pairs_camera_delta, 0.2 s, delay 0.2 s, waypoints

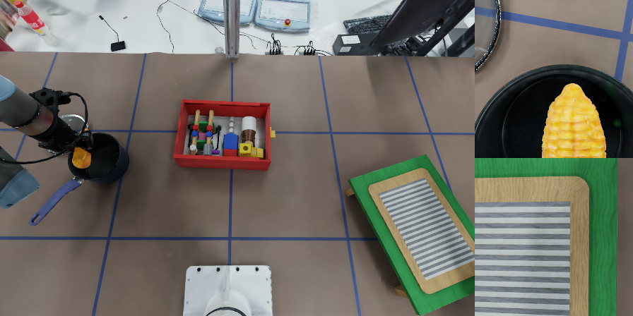R 647 121 537, -9 38 92, 95 -25 20, 43. L -476 -23 692, -1 36 93, 99 -16 7, 35. Camera 788, 1 -36 -93

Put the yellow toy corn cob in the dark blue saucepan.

R: position x=+0 y=+0 z=+0 rotation rx=+0.3 ry=+0.5 rz=+0.5 grip=+1 | L: position x=+0 y=+9 z=+23 rotation rx=-0.4 ry=-0.2 rz=-0.1 grip=-34
